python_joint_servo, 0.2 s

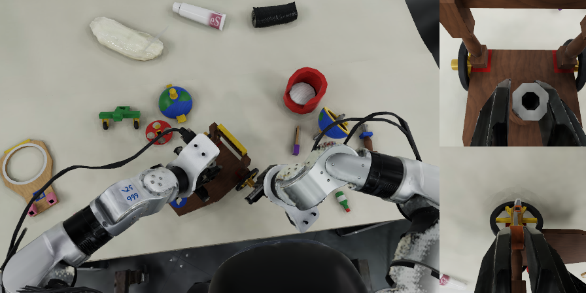R joints -80 -51 61 -19 -35 -54 70, 247 -50 89, 28 20 -94, -58 82 0, 11. L joints -66 67 -55 -21 -77 40 2, 298 32 87, 43 -63 -64, -83 -56 0, 20. Camera 94 49 686, 37 -5 -93, -13 -99 0
right.servo_j([-1.390, -0.897, 1.061, -0.339, -0.608, -0.939, 1.220])
right.gripper.move(0.011)
left.servo_j([-1.153, 1.172, -0.964, -0.358, -1.348, 0.694, 0.042])
left.gripper.move(0.020)

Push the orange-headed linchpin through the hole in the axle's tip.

right.servo_j([-1.391, -0.870, 1.069, -0.325, -0.613, -0.913, 1.227])
right.gripper.move(0.000)
left.gripper.move(0.000)
